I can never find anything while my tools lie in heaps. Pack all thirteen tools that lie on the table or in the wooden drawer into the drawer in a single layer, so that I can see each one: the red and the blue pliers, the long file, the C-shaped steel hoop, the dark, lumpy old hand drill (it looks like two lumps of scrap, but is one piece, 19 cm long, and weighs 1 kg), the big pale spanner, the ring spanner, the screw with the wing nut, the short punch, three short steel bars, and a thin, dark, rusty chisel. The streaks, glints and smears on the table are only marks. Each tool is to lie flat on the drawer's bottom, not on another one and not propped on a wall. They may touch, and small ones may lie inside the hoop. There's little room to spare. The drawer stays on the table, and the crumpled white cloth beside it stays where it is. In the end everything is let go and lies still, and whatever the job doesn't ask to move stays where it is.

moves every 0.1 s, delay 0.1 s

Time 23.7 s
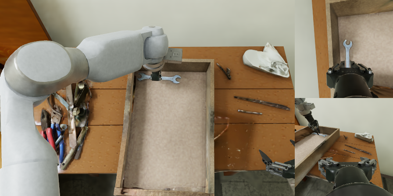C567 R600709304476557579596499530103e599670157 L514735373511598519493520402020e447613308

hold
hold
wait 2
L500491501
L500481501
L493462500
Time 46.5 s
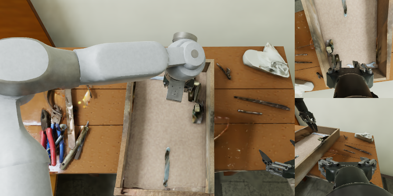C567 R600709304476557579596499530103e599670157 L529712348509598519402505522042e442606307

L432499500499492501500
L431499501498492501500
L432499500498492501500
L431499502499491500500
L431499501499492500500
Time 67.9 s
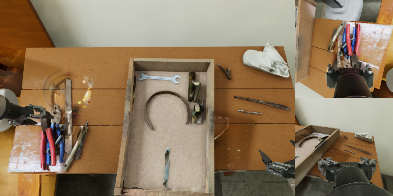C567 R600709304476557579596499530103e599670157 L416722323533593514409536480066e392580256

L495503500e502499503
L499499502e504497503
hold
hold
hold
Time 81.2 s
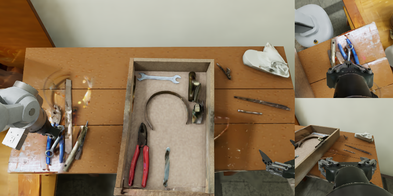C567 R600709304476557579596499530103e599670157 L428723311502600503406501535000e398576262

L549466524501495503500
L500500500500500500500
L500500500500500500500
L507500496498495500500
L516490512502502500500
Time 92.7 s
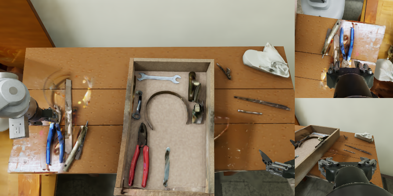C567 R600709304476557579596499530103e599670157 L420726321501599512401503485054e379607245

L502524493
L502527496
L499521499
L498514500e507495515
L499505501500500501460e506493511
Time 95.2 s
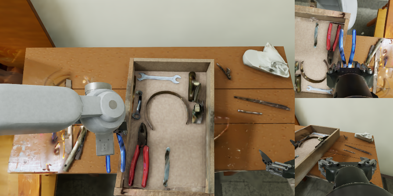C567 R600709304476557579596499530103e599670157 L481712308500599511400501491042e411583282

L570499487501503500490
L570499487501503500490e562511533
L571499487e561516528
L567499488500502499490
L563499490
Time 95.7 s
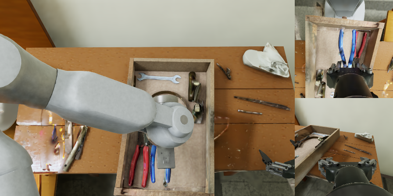C567 R600709304476557579596499530103e599670157 L516712301500599511400500496042e440586300

L544498495501501500490
L529498498e518520509
L512499500e502518506
L507500499
L502499502
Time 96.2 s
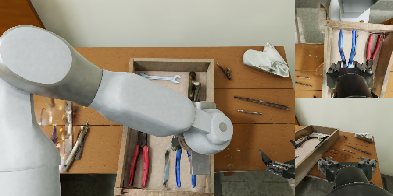C567 R600709304476557579596499530103e599670157 L532712299500599511400500497042e455593306

L501499501
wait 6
L501500500
L501509500e496517505
L501519500e497526507
L500533498
L500541500
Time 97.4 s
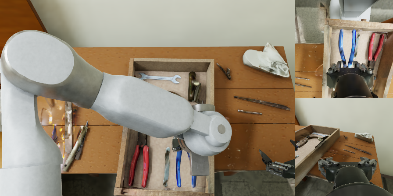C567 R600709304476557579596499530103e599670157 L532715299500599512400500497042e454598307

L499542499e504535506
L499537500e501535505
L499527499
L500518500
L501508500500501499514
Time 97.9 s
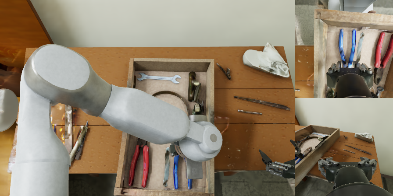C567 R600709304476557579596499530103e599670157 L532734299500599512400500497042e456613310

L501503500500501499507
L500500500500500500506
hold
Le499504500
Le499504500
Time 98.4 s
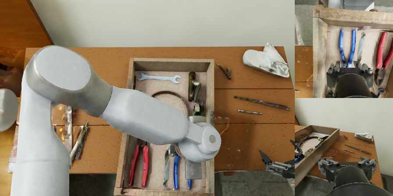C567 R600709304476557579596499530103e599670157 L532735299501599512400501497049e456614310

hold
hold
hold
L500492500
L500483500
L495463503
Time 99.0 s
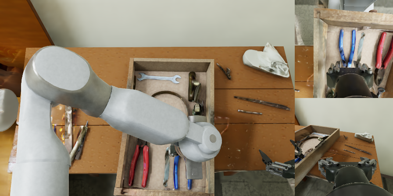C567 R600709304476557579596499530103e599670157 L532733299500599512400501497049e454613309

L488449505
L473452514500500500494
L460462518500500500494
L446480523500499500495
L441492525500499500500
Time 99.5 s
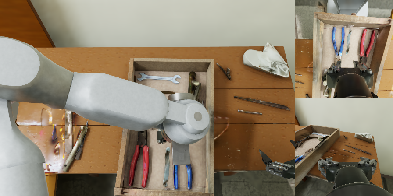C567 R600709304476557579596499530103e599670157 L519713306500599511400501496044e438601304

L437501525500498500500
L439500526
L439500526500498501500
L439500527
L439500529500498500500
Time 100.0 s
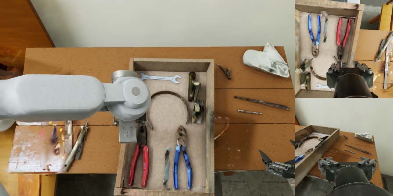C567 R600709304476557579596499530103e599670157 L488712318500599511400501494043e410599288

L438500529500497500500
L438500530500497500500
L438500530501497500500
L438502530501497500500
L438504529
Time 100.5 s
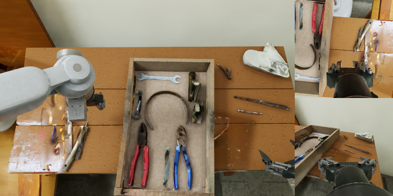C567 R600709304476557579596499530103e599670157 L456713331500599511400501491043e393602271

L442518528500497501500
L445530526500497501500e496507496
L461531515e501504502
L472523510
L488512505
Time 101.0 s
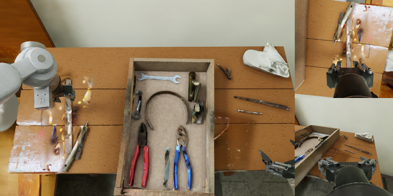C567 R600709304476557579596499530103e599670157 L433722341500599512401501488043e388605266

L495505501
hold
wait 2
L501500496
L501500492
L501500483
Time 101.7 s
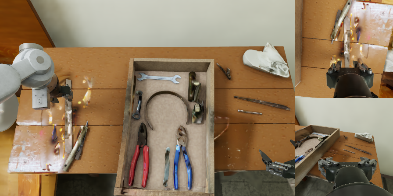C567 R600709304476557579596499530103e599670157 L430725341499599511401501488043e388606266

L501501478
L502509481e496497493
L502516487e501497501
L500522494
L501525497
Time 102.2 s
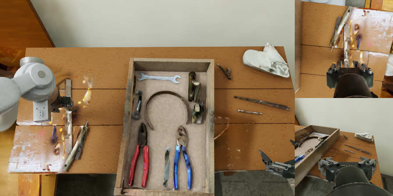C567 R600709304476557579596499530103e599670157 L431729334499599512401501488043e387606263

L499521499
L498514500
L499508501500499500490
L499506500500499500490e504495505
L499502500500500500460e504493504
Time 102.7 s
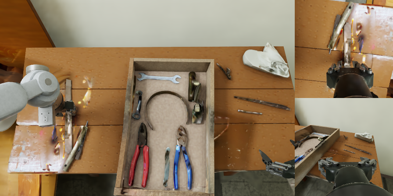C567 R600709304476557579596499530103e599670157 L431737334499599511401501488038e388608266

L499501499500500500465
L496503494499500501477
L497502495499500501478
L497502495499499500478e502497502
L497502496499499500478
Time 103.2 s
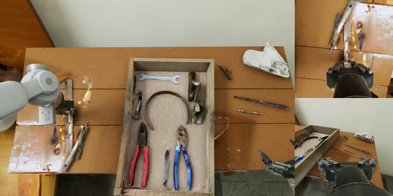C567 R600709304476557579596499530103e599670157 L431736334500599512401501488023e389607267

L498502497
L499502497
L499502497
L499502497
L499502497
L499502497
L499502497
L499502497
L499502497
L499502497
L499502497
L499492497
L499483497
L508461500
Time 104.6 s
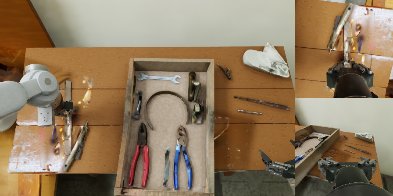C567 R600709304476557579596499530103e599670157 L431735332499599510401500487023e389604267

L516445501502502500490
L536444496502504499490
L550451489502505499490e510472502
L563469484502506499490e520473518
L566485482502507500490
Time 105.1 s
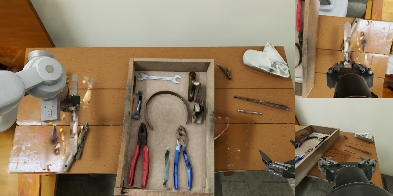C567 R600709304476557579596499530103e599670157 L445713329500599511400501490023e390596265

L568495477500507500490
L568496478500507500490
L567497480501507500490
L567497480501506499490
L568497479501506499490
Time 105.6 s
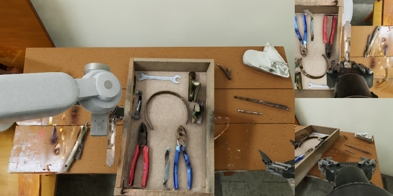C567 R600709304476557579596499530103e599670157 L478711319500599511400500500023e408588282

L568497480501507500490
L563497481501506500490
L558497485501505499490
L541497491501503499490
L527497496501502499490
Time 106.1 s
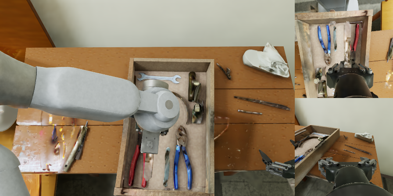C567 R600709304476557579596499530103e599670157 L507711310501599510400500509023e430587297

L512497501
L506497502
L503497503
L503497503
L502498502
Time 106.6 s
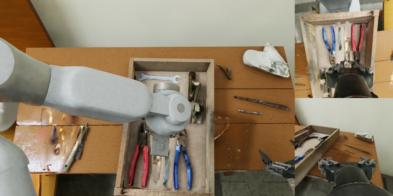C567 R600709304476557579596499530103e599670157 L513711308502599511401501511023e436587299

L501498501
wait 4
L500501500
hold
L500510499500499500490
L499520499
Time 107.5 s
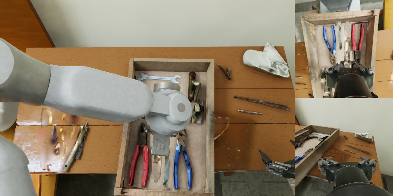C567 R600709304476557579596499530103e599670157 L513711309502599511401501511023e436587299

L498534498
L499542500
L499543499e508534512
L499539500e505534510
L499528500
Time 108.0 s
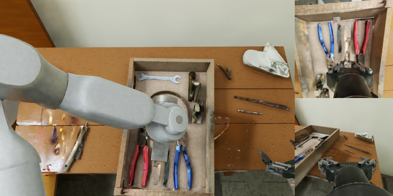C567 R600709304476557579596499530103e599670157 L514728309502599512401501510023e440598304

L499519500
L500509501500499500514
L499503501500499500507
L500500501500500500505e495507500
Le495507500
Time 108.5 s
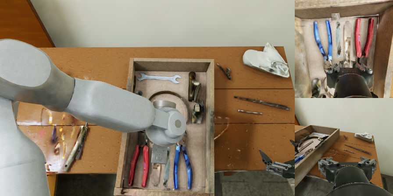C567 R600709304476557579596499530103e599670157 L513734309502599512400501510030e441604306

L499502499
L499502500
hold
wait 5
L500491500
L500482500
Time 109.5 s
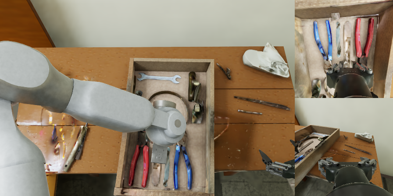C567 R600709304476557579596499530103e599670157 L513734309502599511400501510030e438605305

L494463501
L488450500500502499500
L472453502500505497507
L458463501499506496507
L442482500499507495505
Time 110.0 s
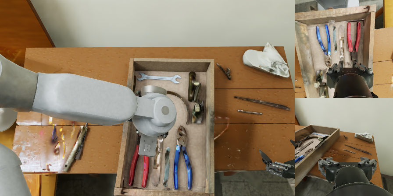C567 R600709304476557579596499530103e599670157 L505715310505599511401503514033e424595296

L438494500499508494500
L433501497497508495500
L435500500498508495500
L435501501498507495500
L436503501497507494500
